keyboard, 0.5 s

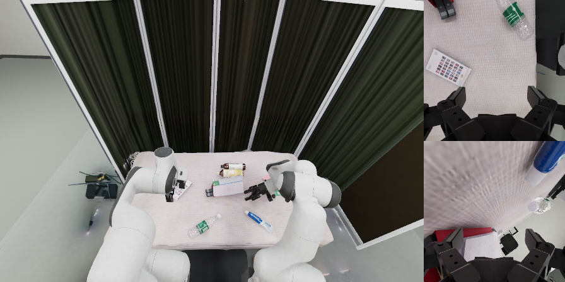R 250 1107 560, -87 47 -16, -15 -55 -82, 85. L -187 849 444, -2 100 -1, -7 -1 -100, 85. Camera 1163, 1 72 70, 100 -2 0

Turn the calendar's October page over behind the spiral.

R> a9 r29 s13 k5 e3 l1
